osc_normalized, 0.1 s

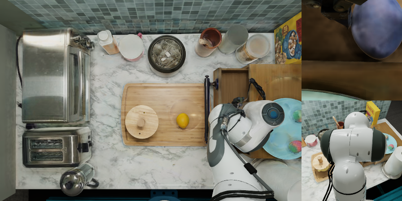R 480 -307 40, -3 0 -100, 100 0 -3, 67. Camera 507 22 1051, 4 4 -100, -1 -100 -4

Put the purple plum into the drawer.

[0.000, 0.000, 0.000, 0.000, 0.000, 0.000, 0.36]
